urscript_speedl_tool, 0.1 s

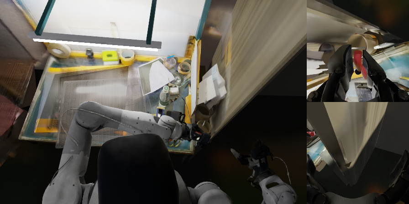R 410 955 219, -32 25 92, 95 2 32, 126. L 230 1020 284, 76 64 9, -38 55 -75, 14. Camera 1160, 0 91 41, 100 0 0

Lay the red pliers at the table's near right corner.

speedl(in_tool([0.000, 0.000, 0.000, 0.00, 0.00, 0.00]), a=5) # right
rq_move(0) # right
speedl(in_tool([-0.015, 0.075, 0.022, 0.03, -0.30, 0.56]), a=5) # left
rq_move(255) # left
